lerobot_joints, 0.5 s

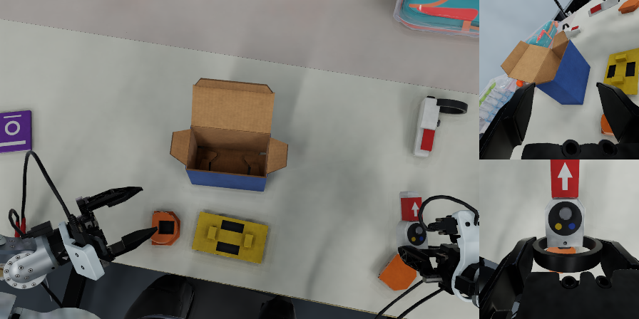R joints -65 -98 82 5 88 38 42, 258 -274 72, 29 40 -87, 33 -90 -30, 62. L joints -28 113 -86 -28 3 -49 45, 187 139 141, 65 -74 -16, -64 -43 -63, 62. Camera 115 -26 899, 24 7 -97, 28 -96 0
{"right_j1.pos": -65.4, "right_j2.pos": -98.2, "right_j3.pos": 82.3, "right_j4.pos": 5.3, "right_j5.pos": 88.0, "right_j6.pos": 37.8, "right_j7.pos": 42.2, "right_grip.pos": 76, "left_j1.pos": -28.4, "left_j2.pos": 113.1, "left_j3.pos": -85.9, "left_j4.pos": -28.1, "left_j5.pos": 3.2, "left_j6.pos": -48.7, "left_j7.pos": 44.9, "left_grip.pos": 76}

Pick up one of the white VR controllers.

{"right_j1.pos": -61.1, "right_j2.pos": -100.6, "right_j3.pos": 82.5, "right_j4.pos": -5.2, "right_j5.pos": 90.5, "right_j6.pos": 24.5, "right_j7.pos": 47.2, "right_grip.pos": 61, "left_j1.pos": -28.0, "left_j2.pos": 113.7, "left_j3.pos": -86.1, "left_j4.pos": -33.8, "left_j5.pos": -18.2, "left_j6.pos": -48.9, "left_j7.pos": 23.7, "left_grip.pos": 76}
